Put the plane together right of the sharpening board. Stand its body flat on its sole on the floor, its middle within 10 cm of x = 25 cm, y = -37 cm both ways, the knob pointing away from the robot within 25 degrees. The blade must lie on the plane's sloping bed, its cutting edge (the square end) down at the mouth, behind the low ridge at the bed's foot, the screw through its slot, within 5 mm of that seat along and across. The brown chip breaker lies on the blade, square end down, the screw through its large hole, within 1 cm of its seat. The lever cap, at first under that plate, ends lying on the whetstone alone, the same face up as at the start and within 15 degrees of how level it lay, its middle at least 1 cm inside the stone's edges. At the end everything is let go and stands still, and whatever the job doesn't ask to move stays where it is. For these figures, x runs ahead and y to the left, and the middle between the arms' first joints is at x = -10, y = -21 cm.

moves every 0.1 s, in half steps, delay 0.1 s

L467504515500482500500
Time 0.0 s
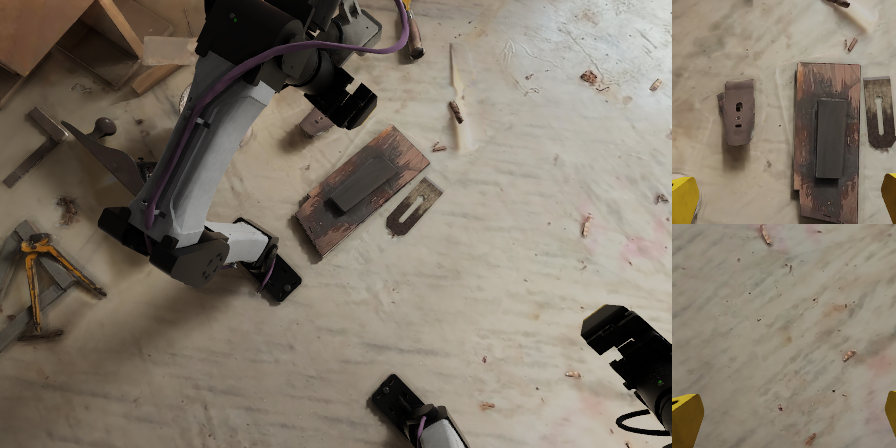C577 R597634239535587534570500429094 L499635335535588533570500428094

L434508529500466500500
L385512548500442500500
L360512555501428501500
L344512553503422500500
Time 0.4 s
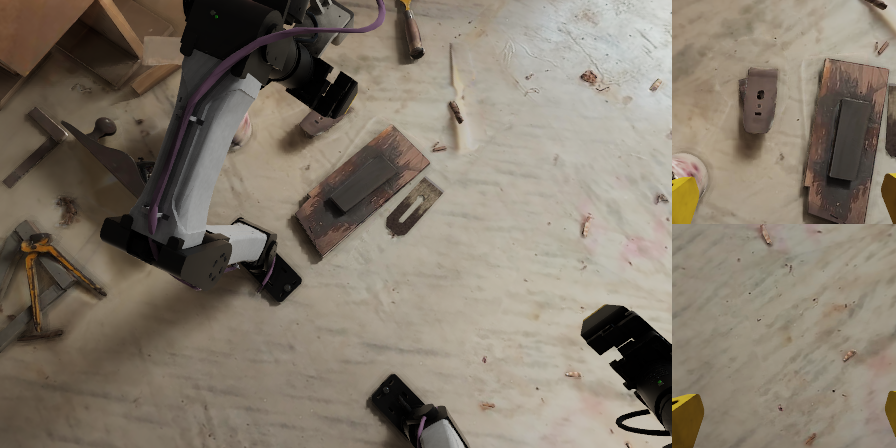C577 R597634239535587534570500429094 L487637340527588538582499443094

L343516549501420501500
L339522531500422500495
L338526515500424500495
L337532494500428500500
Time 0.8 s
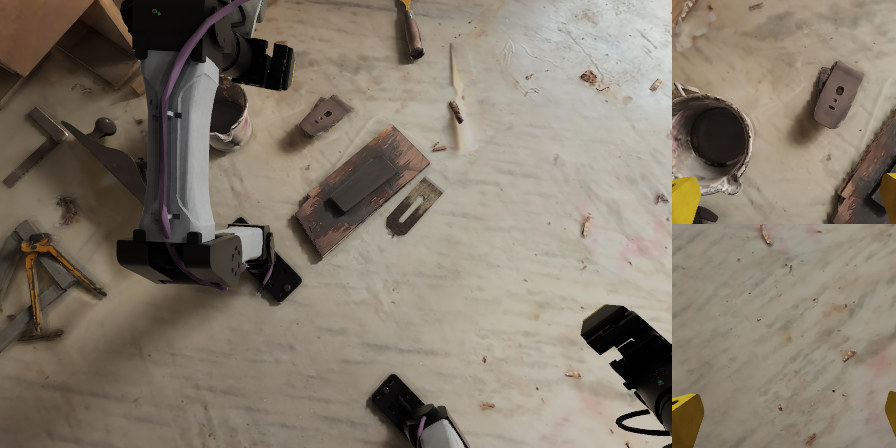C577 R597634239535587534570500429094 L460641347508589546599500483091

L341532477500430500500
L346532461503436500500
L349532453503440500500
L353534443501446501500
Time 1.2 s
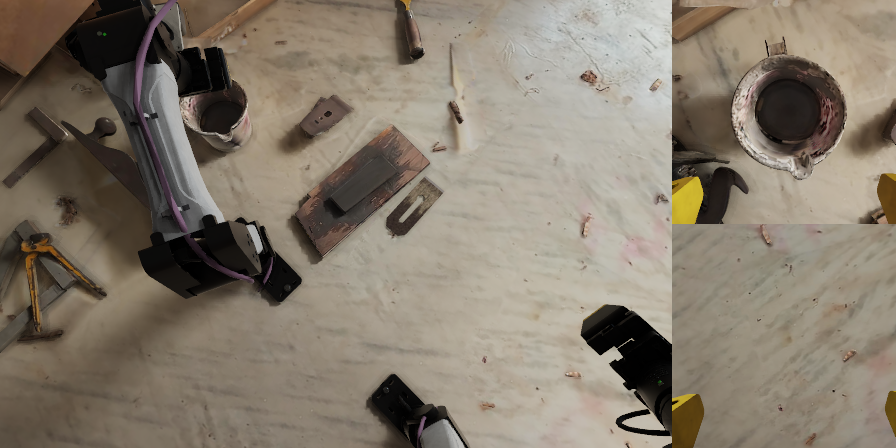C577 R597634239535587534570500429094 L433648342490590542597500524090

L356536441501452501500
L360540442500456500500
L362548444499458499500
L366562454499462499495
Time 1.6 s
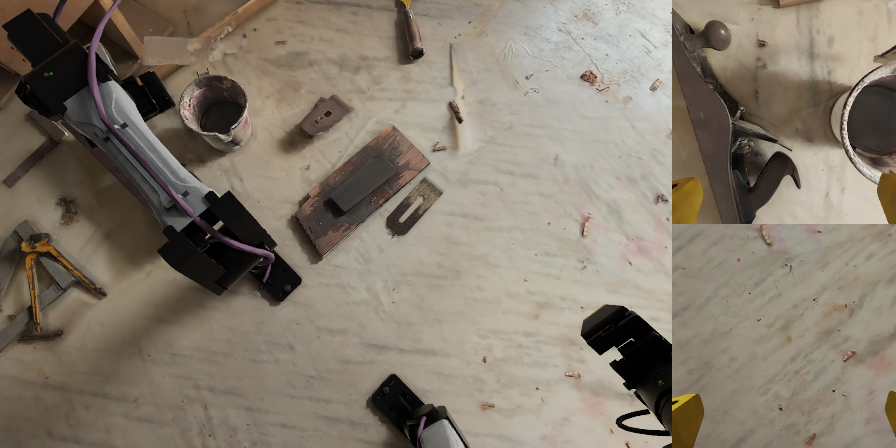C577 R597634239535587534570500429094 L408654330476590535583501555090

L370572458499464499495
L399582480501474501500
L421586498503482503500
L450572511504492504500
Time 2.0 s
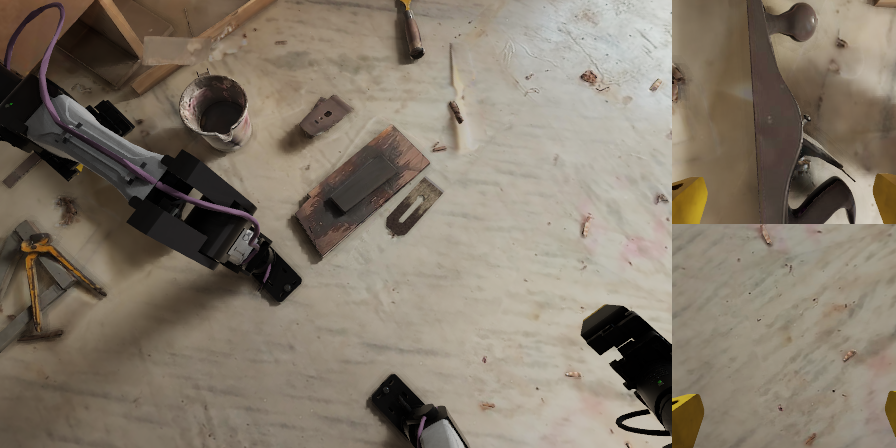C577 R597634239535587534570500429094 L389667322472592527570500571086

L460554513504494504500
L471526510505494506500
L480510505504494504500
L490504501
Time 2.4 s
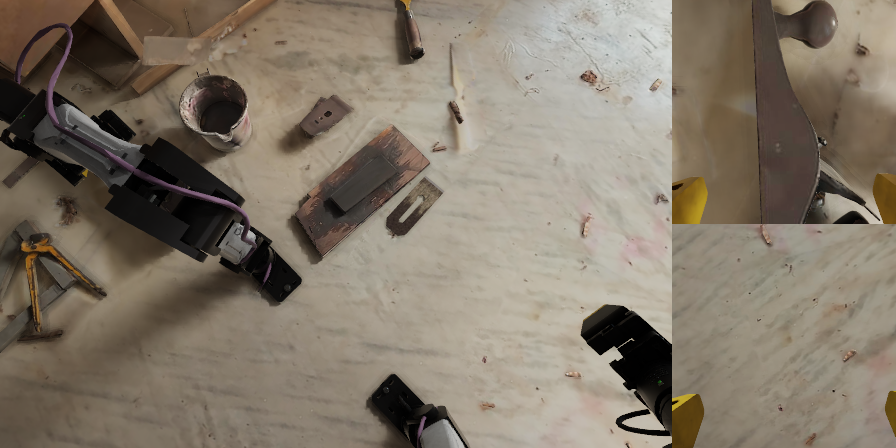C577 R597634239535587534570500429094 L385675324471591528569501572086

L494504497
L496506496
L499506496
L500506494
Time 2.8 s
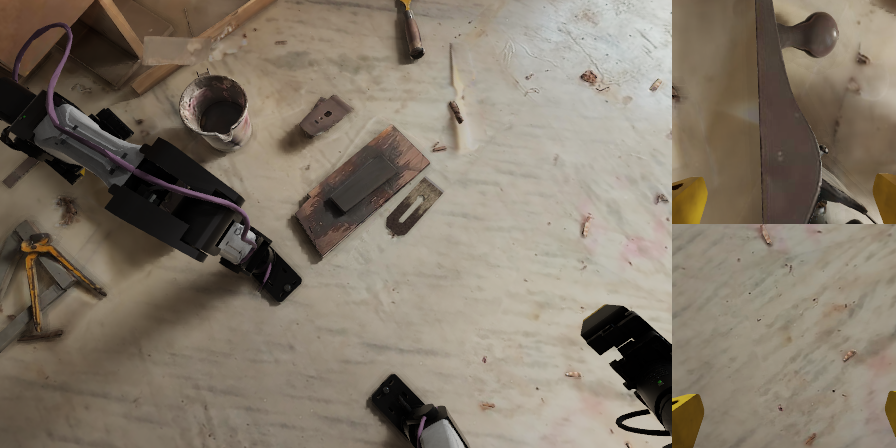C577 R597634239535587534570500429094 L384675325469591529569501572086

L500506494
L500508494
L500506494
L500506494
L500506494
L500508494
L497536500
L496560504499498499500
L494568505
L491562511
L485544514
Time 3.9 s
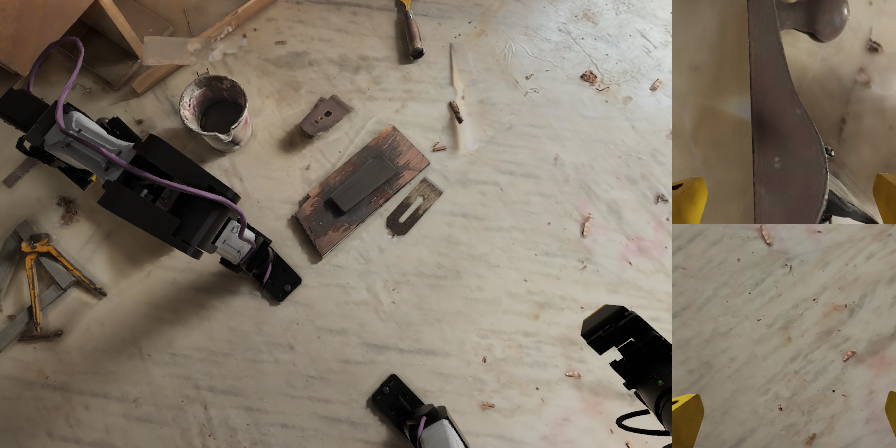C577 R597634239535587534570500429094 L385684324471592527569500573086

L485536514
L490532512
L493524510
L497520508501502501494
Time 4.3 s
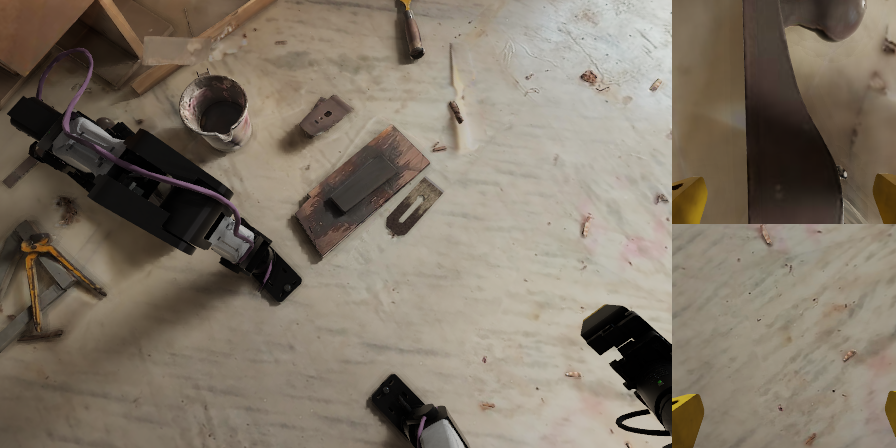C577 R597634239535587534570500429094 L383690325470591528568500573086

L497520508500502500494
L500522506
L500526506
L503526506
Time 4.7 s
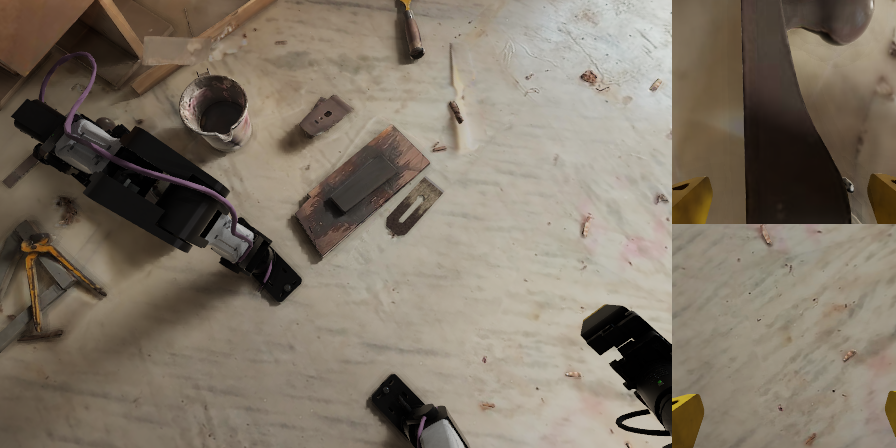C577 R597634239535587534570500429094 L382692326469591528568500573080

L503520506
L504514504
L504508504
L504508504
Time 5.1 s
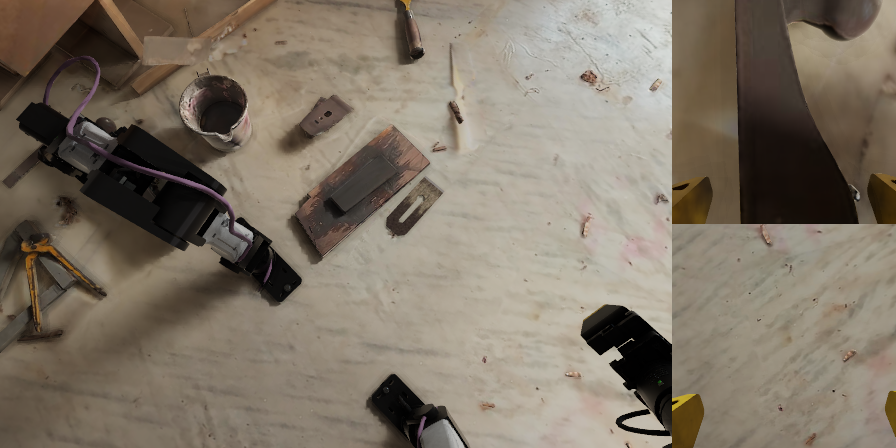C577 R597634239535587534570500429094 L382694326469591528568500573080

L504508504
L506508503
L506508503
L506508503
L506508503
L506508503
L506508503
L506508503
L506506503
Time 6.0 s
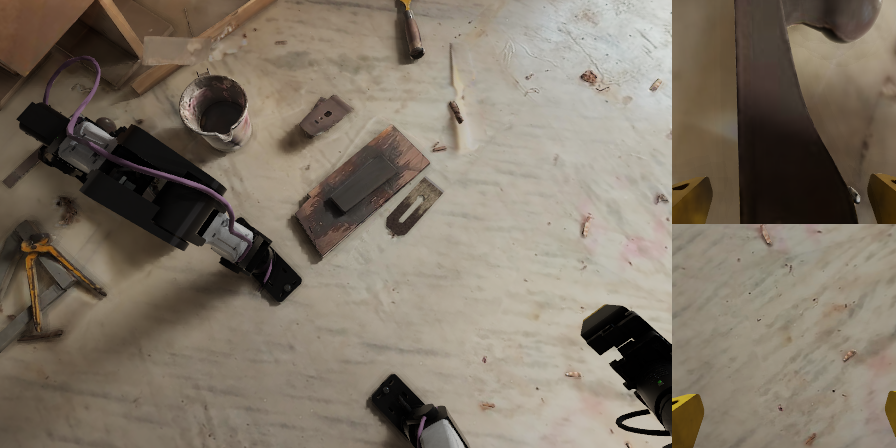C577 R597634239535587534570500429094 L382694326469591528568500573080

L504504502
L503502500
hold
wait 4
L501502499500500500460
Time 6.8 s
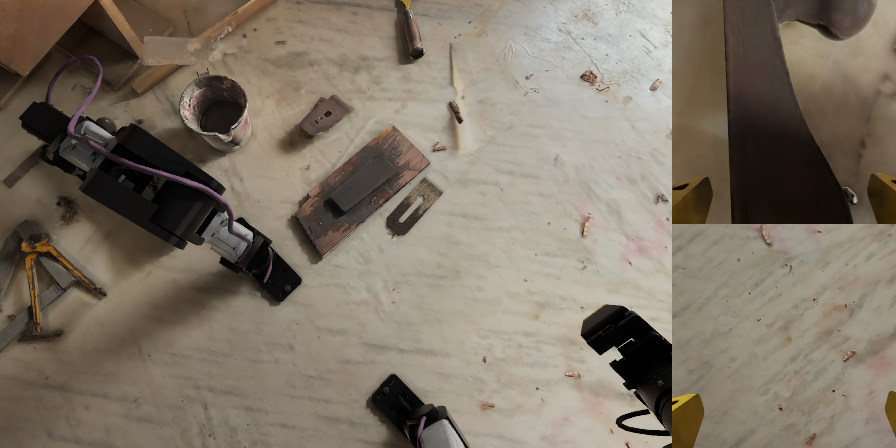C577 R597634239535587534570500429094 L382695326470591528569500573080

L501502499500500500460
L501500499500500500460
L499500499500500500460
L499500499500500500460
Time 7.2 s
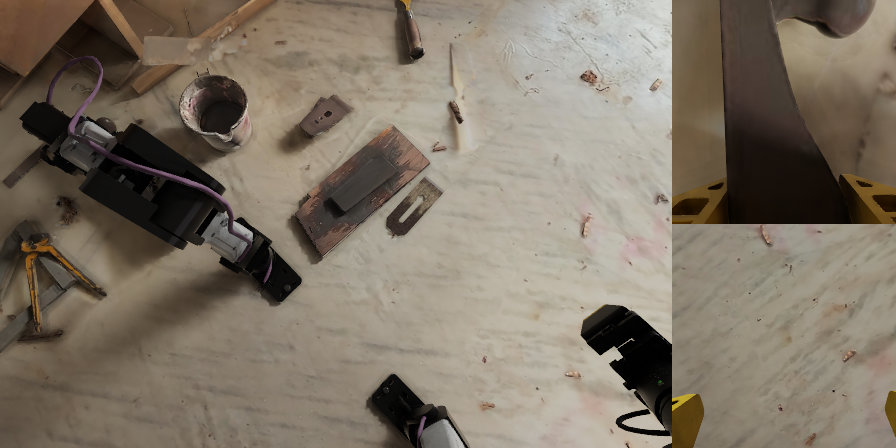C577 R597634239535587534570500429094 L383695326470591528569500572049

L499500499500500500460
L499460499501500501490
L499418499503500503490
L499382499
L496344501504500507490
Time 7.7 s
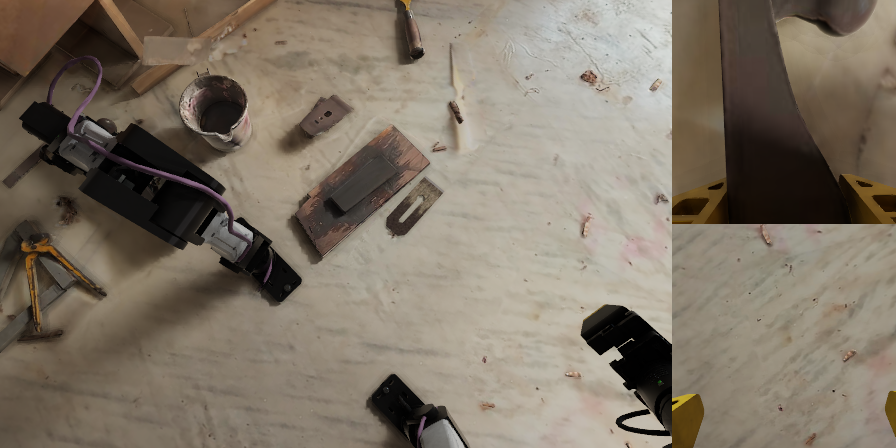C577 R597634239535587534570500429094 L384695325473593525569500573049

L480348514512500516490
L462360524519500526490
L461346526522504532490
L465358524523504530490
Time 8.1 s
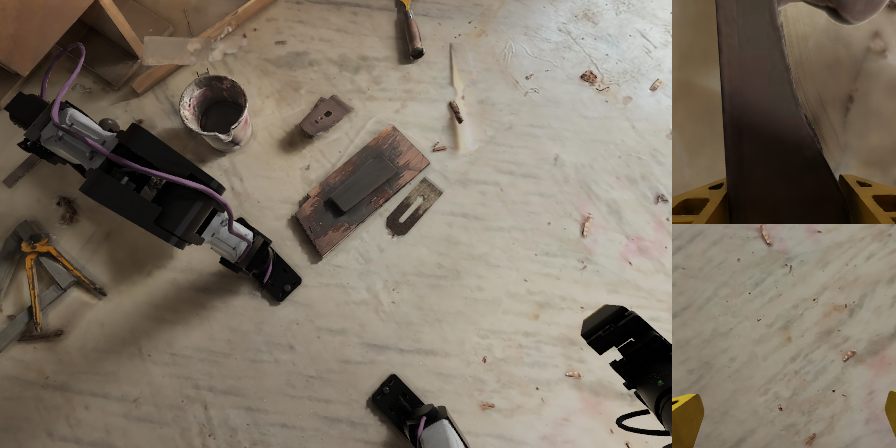C577 R597634239535587534570500429094 L388689323481596519569499573049

L465362524523502530490
L468344522525506532490
L471350522525506532490
L470356523525506532490
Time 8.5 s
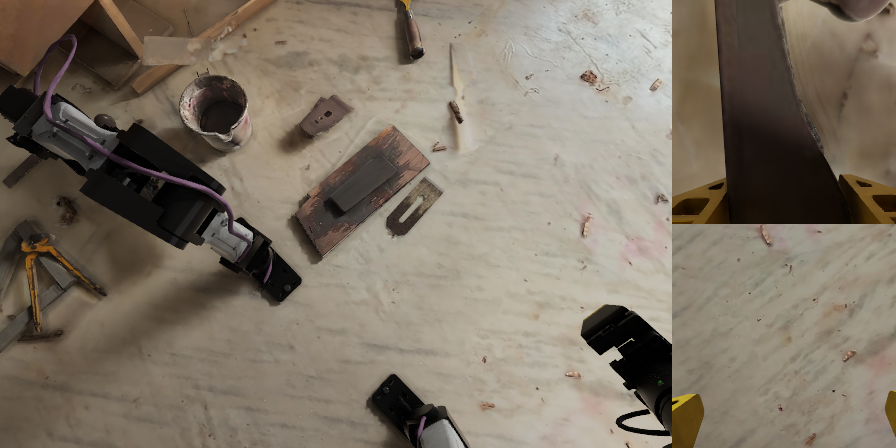C577 R597634239535587534570500429094 L388685322483597519569498572049

L478348521527512535490
L480360519527510532490
L488342514527516532490
L484350515529514533490
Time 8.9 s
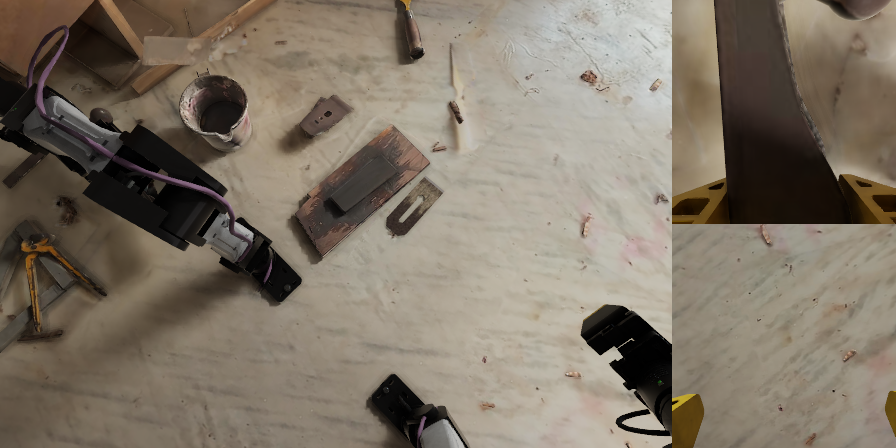C577 R597634239535587534570500429094 L388680322483597519572499570049

L481358518529510533490
L484360515529514533490
L490360512530518532490
L488364514530516532490
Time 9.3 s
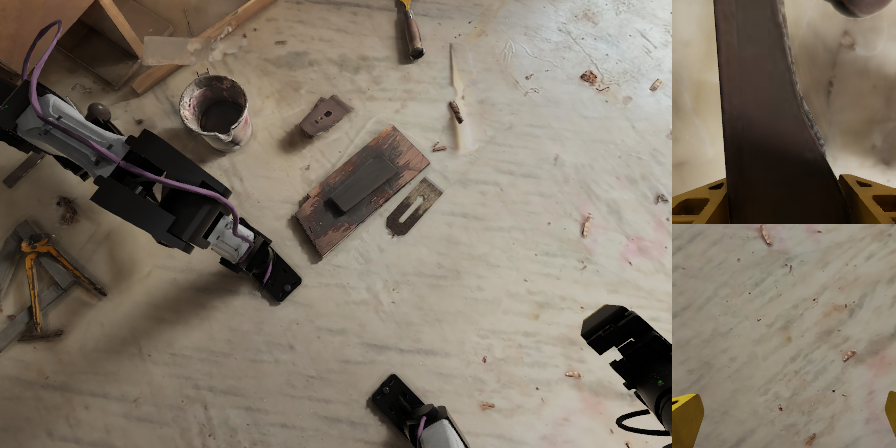C577 R597634239535587534570500429094 L389676321484597521575498566049

L485368517530512532490
L482374522529508533490
L479380525530506532490
L477382525529504533490
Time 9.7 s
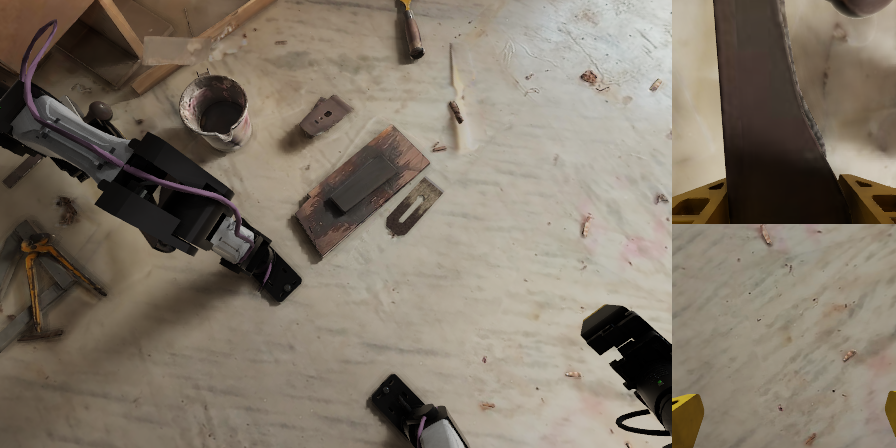C577 R597634239535587534570500429094 L390674320485596522577497563049

L477382525529504533490
L478382523529504533490
L478382523529504533490
L478382523529504533490
L478382523529504533490
L478382523529504533490
L478388523527502532490
L478404521523502528490
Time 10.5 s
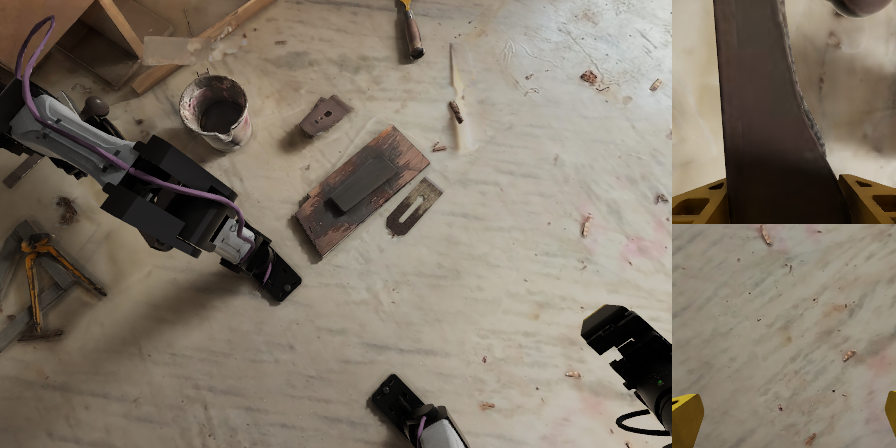C577 R597634239535587534570500429094 L390670321482595526578497562049

L481434515516502520490
L486460511511500514490
L487470507508500512490
L484468509508500512490
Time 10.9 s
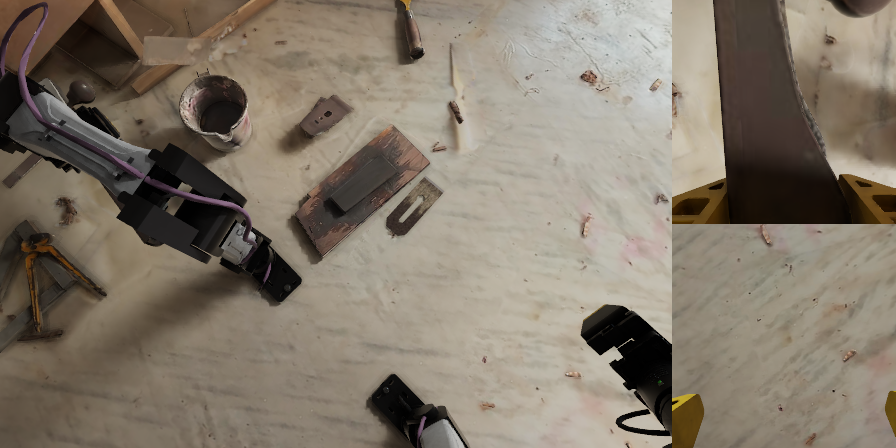C577 R597634239535587534570500429094 L389663322478593531579498562049

L483468511510500513490
L480466511511500514490
L478466512511500514490
L478466512511500514490
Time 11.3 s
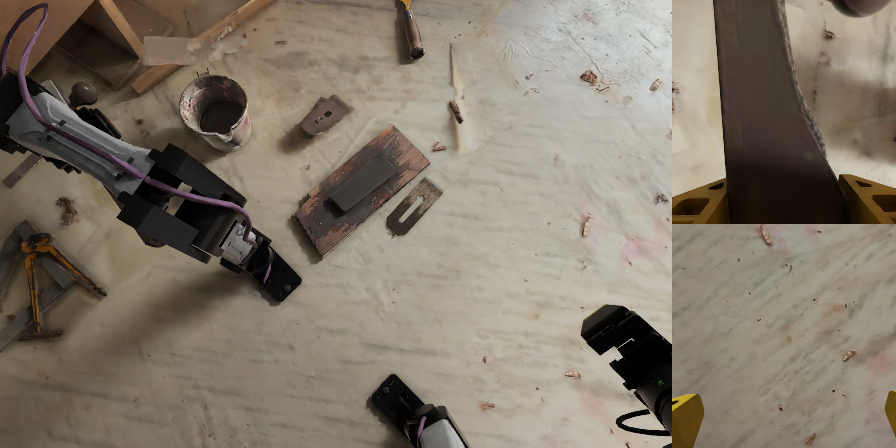C577 R597634239535587534570500429094 L390664322479593530579498562049

L480466514509500516490
L480466514511500514490
L480466514511500514490
L480466514511500514490
L500500500500500500490
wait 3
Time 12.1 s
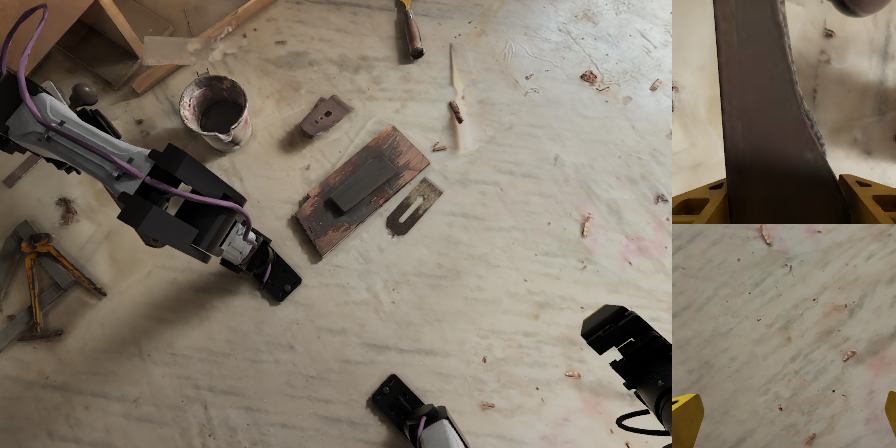C577 R597634239535587534570500429094 L390664321480593530579497562049

L494498503
L493496504
L494496503
L508488506500512503490
L522480509497522503490
L542470513493536501490
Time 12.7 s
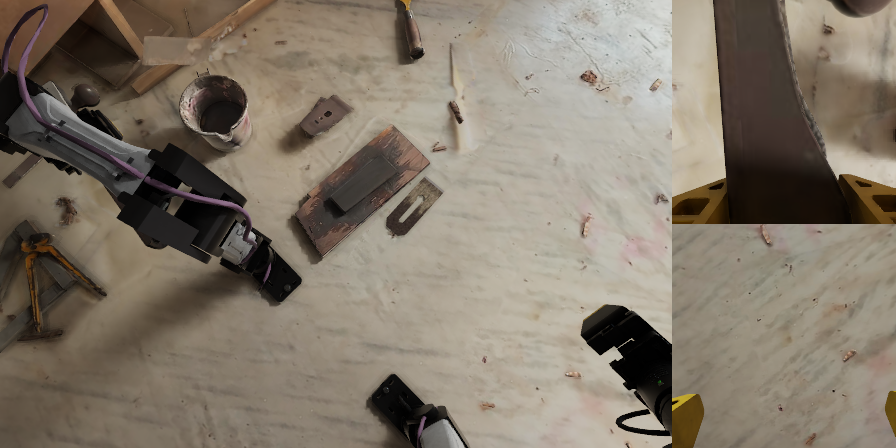C577 R597634239535587534570500429094 L391664321480594529580498560049

L556458516490546501490
L569448523490554501490
L576446525490558501490
L586452527492558500490
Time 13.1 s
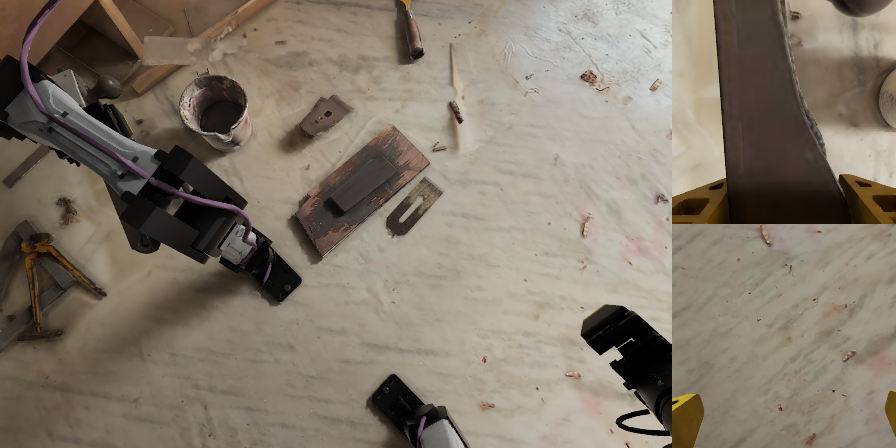C577 R597634239535587534570500429094 L397660324487595528591500543049

L593458525490556498490
L575470515492542497490
L575472515494538497490
L577470518496536498490
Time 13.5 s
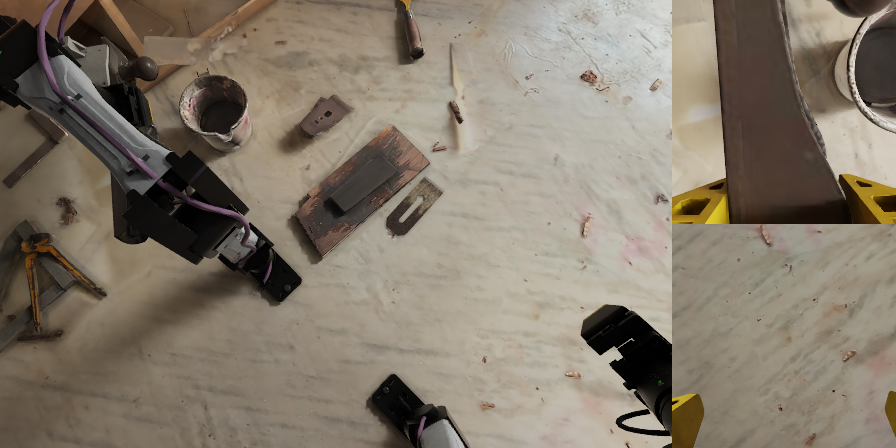C577 R597634239535587534570500429094 L408655330495596529599500516049

L570472516496534501490
L579470522496536501490
L581472522496534501490
L577476521494532500490
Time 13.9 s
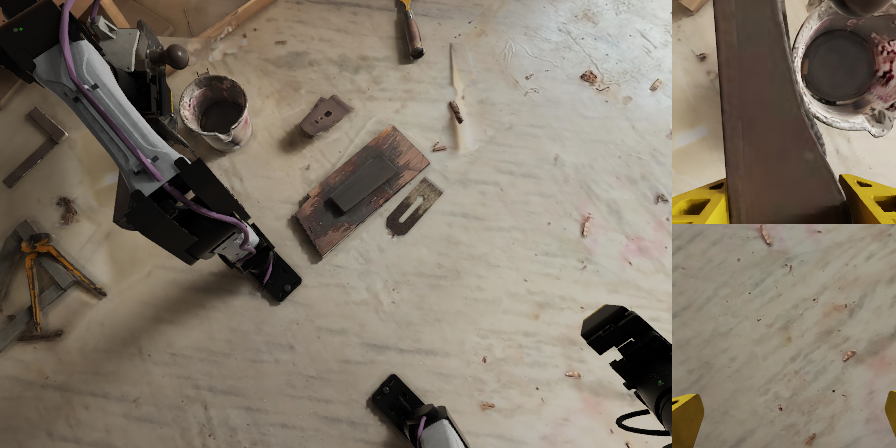C577 R597634239535587534570500429094 L418651336500596529600501498049

L584480517493534501490
L585484511493532501490
L587490511493532501490
L589494504493530501490
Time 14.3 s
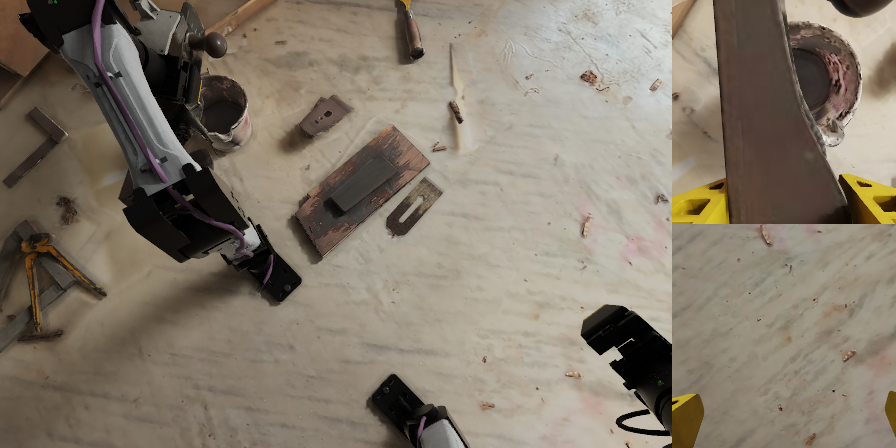C577 R597634239535587534570500429094 L432649342506596529597501477049

L588494500494528503490
L588494497494526503490
L563496491494516503490
L561500489493514504490
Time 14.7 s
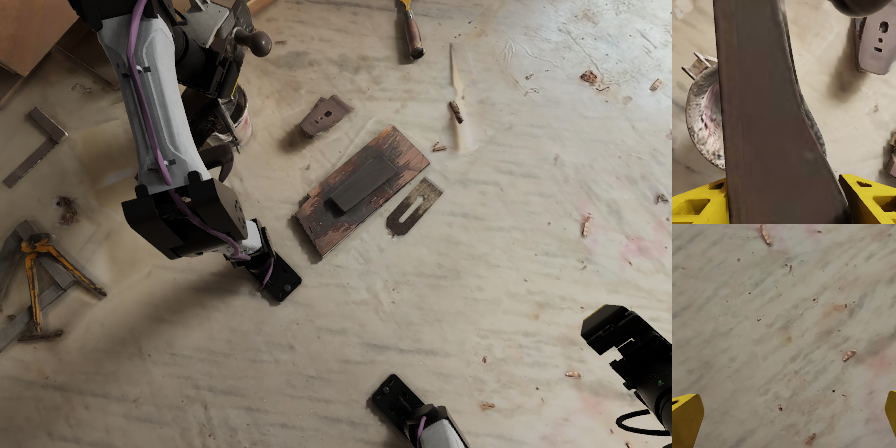C577 R597634239535587534570500429094 L447648346512596527591501458049

L565504488493514504490
L575508487494518505490
L564508486494514503490
L563512485494512503490
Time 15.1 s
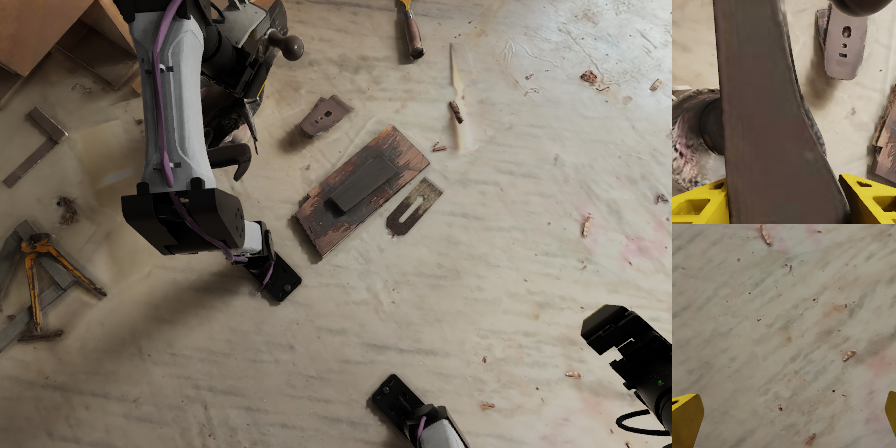C577 R597634239535587534570500429094 L459648346515596525584501446049

L564518486493512504490
L573524487494516505490
L560522488494512505490
L558524483496510504490
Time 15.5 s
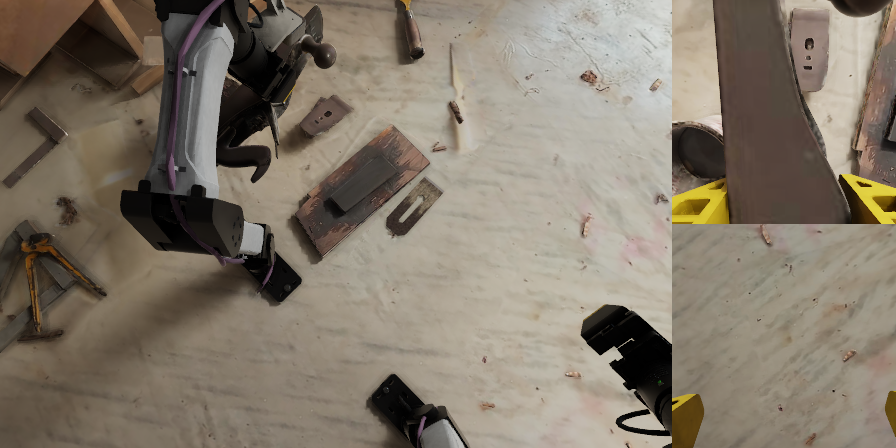C577 R597634239535587534570500429094 L472649345518596523577501436049

L559524481494510505490
L567528478496512507490
L556522480496510507490
L556524478497508506490
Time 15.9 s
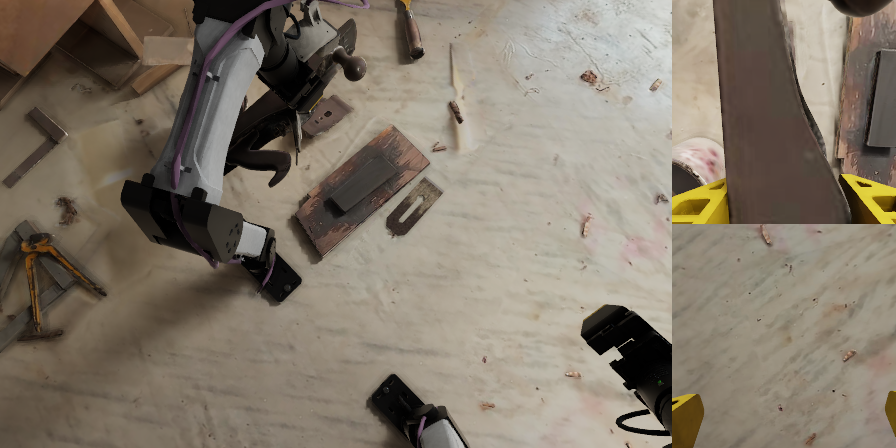C577 R597634239535587534570500429094 L483650343520596520570501428049

L556526475497508506490
L563532471497508508490
L552526473497506506490
L552526470497506506490
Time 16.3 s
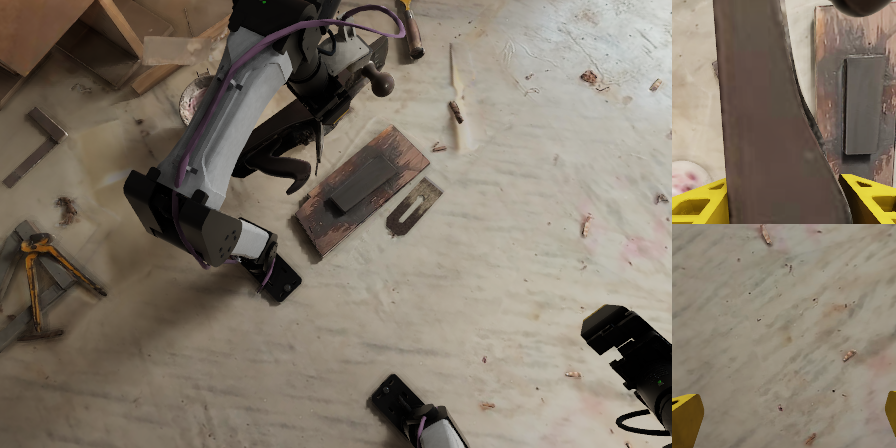C577 R597634239535587534570500429094 L495652338522596518562500422049

L552528470498506507490
L560532468500506508490
L550528472498504507490
L550530472498504507490
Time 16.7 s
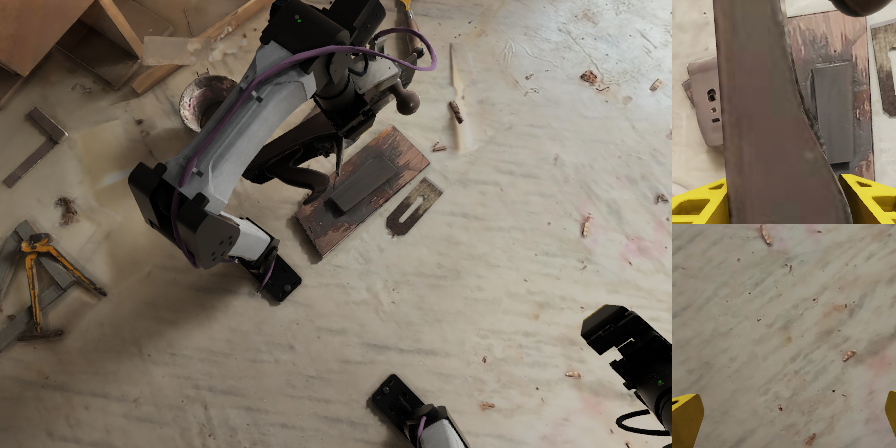C577 R597634239535587534570500429094 L505654332524596516555500416049

L553534472498504510490
L560540468500504511490
L552538473498504510490
L553538472498502507490
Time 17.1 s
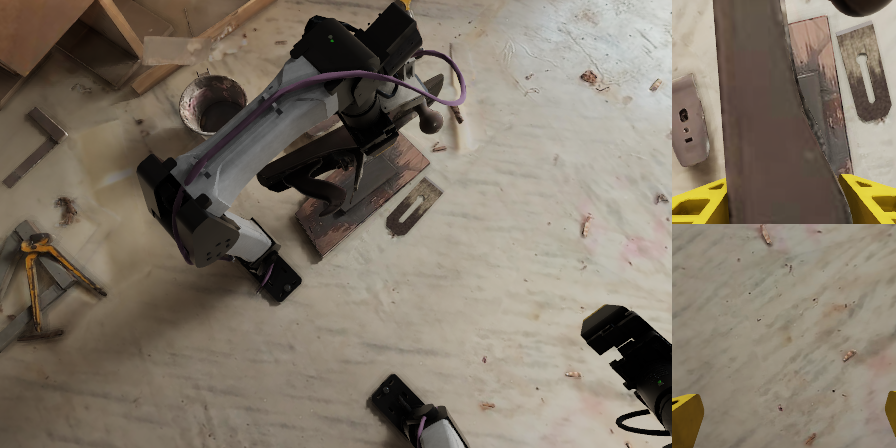C577 R597634239535587534570500429094 L515655326525596514548500412049

L553536472500502508490
L562540466501502510490
L552538470501502510490
L553534469501502507490
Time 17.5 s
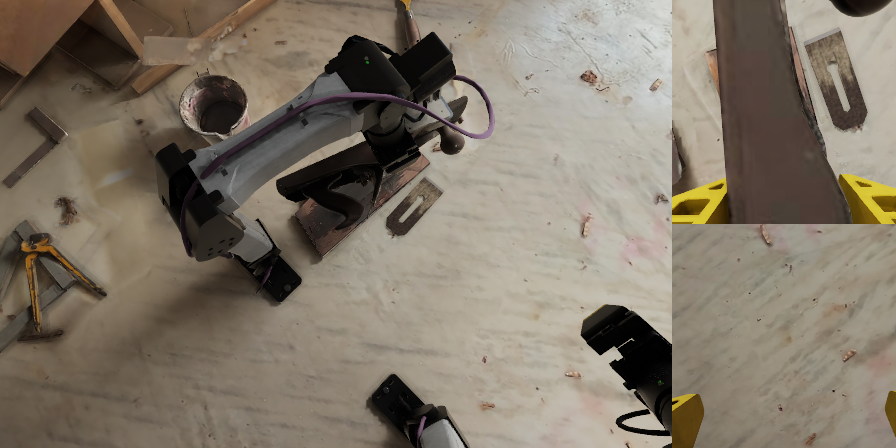C577 R597634238535587534570500429094 L524659319525596511542499409049

L553530469503500506490
L562530464504502507490
L552526470504500507490
L556522469504502504490
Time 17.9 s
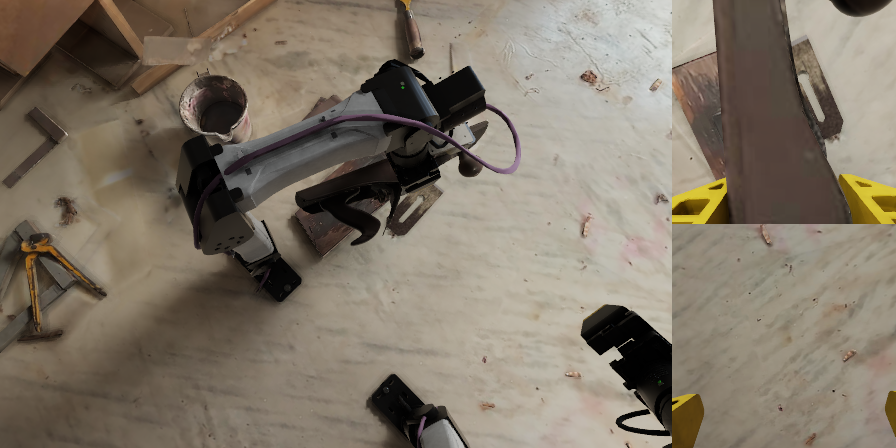C577 R597634238535587534570500429094 L533663312524597508537499407049

L559512469507502502490
L568508464508504500490
L559506472508502500490
L560510468507502499490
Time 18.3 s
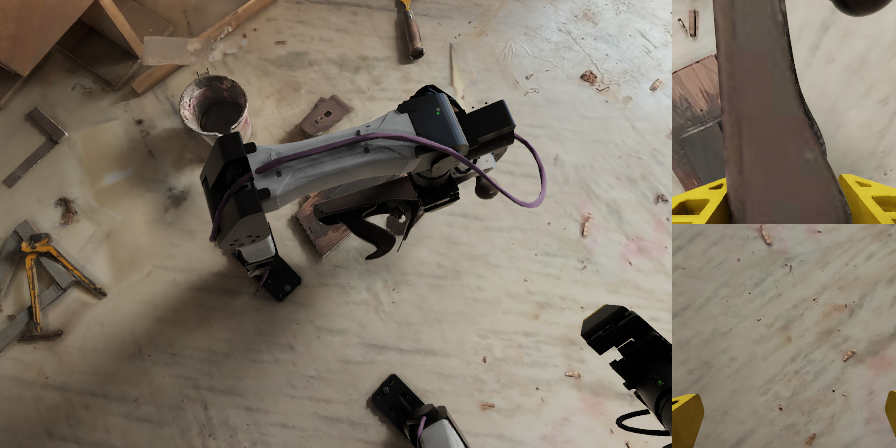C577 R597634238535587534570500429094 L542666304523597507531499405049

L559512466506502500490
L565514461507504502490
L555510468507502502490
L558510465506502500490
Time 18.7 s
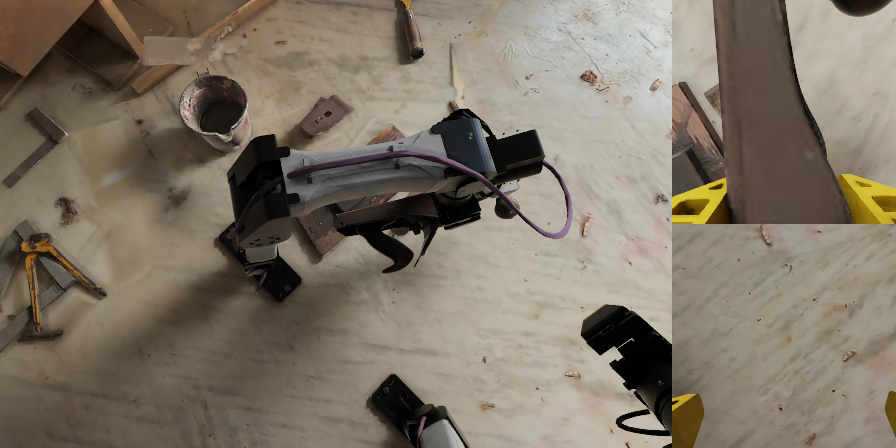C577 R597634238535587534570500429094 L551669297523597505526499403049

L558512465507502499490
L563514459507504502490
L552512468508502500490
L552518465508504500490
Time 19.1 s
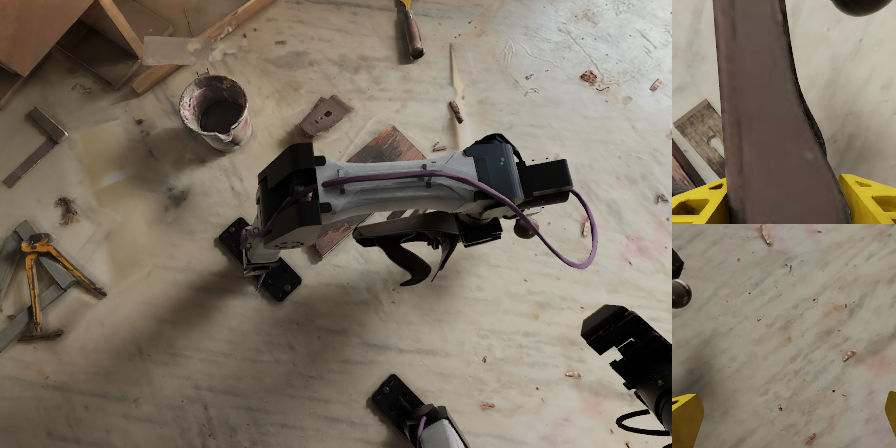C577 R597634238535587534570500429094 L561672290524597504521499402049

L549522465508504500490
L555526462507504502490
L546522470507502502490
L539536477507500499490
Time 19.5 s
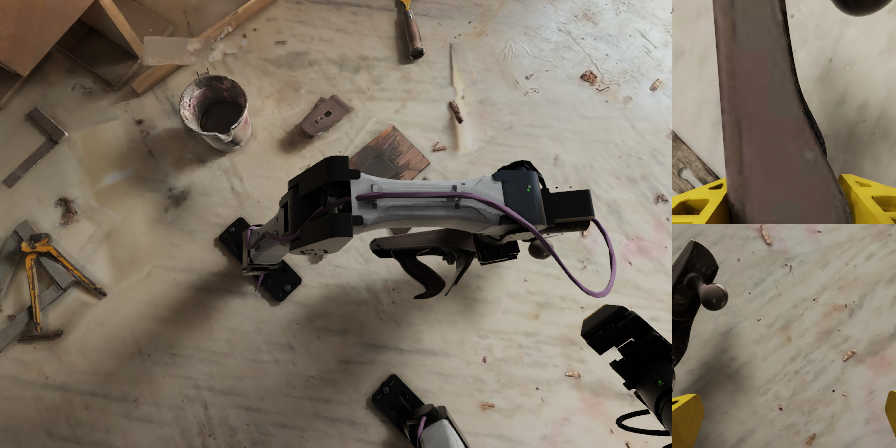C577 R597634238535587534570500429094 L569677283523597503516499401049

L530550482507500499490
L526562487507500499490
L517554492508498500490
L506564495508498503490
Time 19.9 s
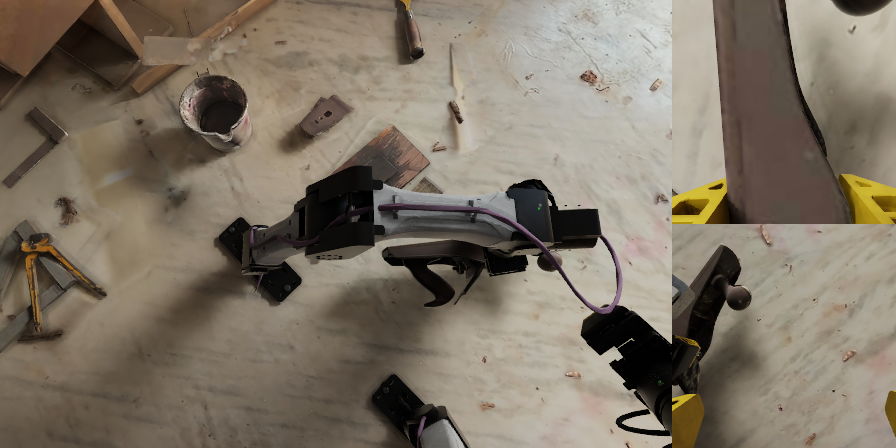C577 R597634238535587534570500429094 L575684279526597502513498401049

L496562498507496504490
L493558504508496503490
L494552505507496502490
L497540506507496502490
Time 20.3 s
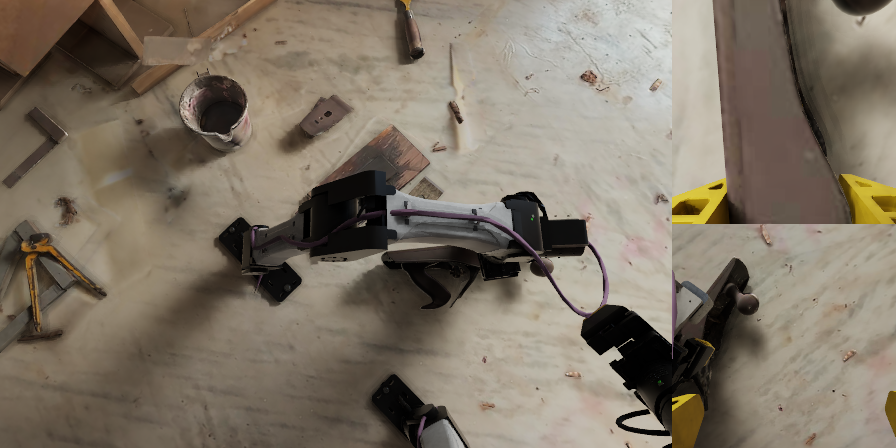C577 R597634238535587534570500429094 L575692278525597502512499401049

L498534507508496500490
L498532507508496500490
L497538506508496500490
L498544507508496500490
L498548507507496502490
